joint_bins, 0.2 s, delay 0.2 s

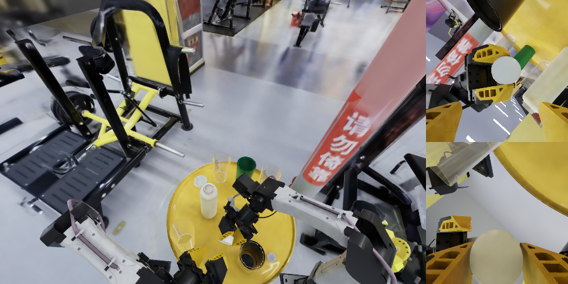R joints 48 93 68 -59 -56 43, 94 6 183, -59 59 -55, -11 -73 -67, 43. L joints -118 62 42 -41 -67 75, 38 49 220, 73 -59 -34, 25 70 -67, 76. Camera -84 46 844, 68 5 -73, 8 -100 1

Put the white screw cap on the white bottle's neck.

128 128 129 128 129 128 89 128 128 128 128 128 128 205
